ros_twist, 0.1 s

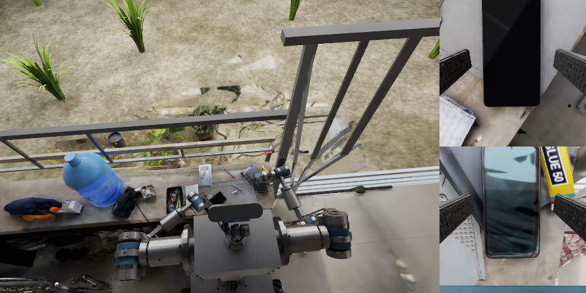R 505 -273 44, 31 0 -95, 0 -100 0, 92. L 386 83 24, 18 -30 -94, -83 -55 1, 93. Camera -151 49 1602, 53 -3 -85, -8 -100 -2

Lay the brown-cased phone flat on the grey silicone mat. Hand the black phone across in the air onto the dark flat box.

right_twist: {linear: {x: 0.000, y: 0.000, z: 0.000}, angular: {x: 0.00, y: 0.00, z: 0.00}}
right_gripper: {position: 0.093}
left_twist: {linear: {x: 0.016, y: -0.012, z: 0.009}, angular: {x: -0.05, y: -0.02, z: -0.03}}
left_gripper: {position: 0.093}
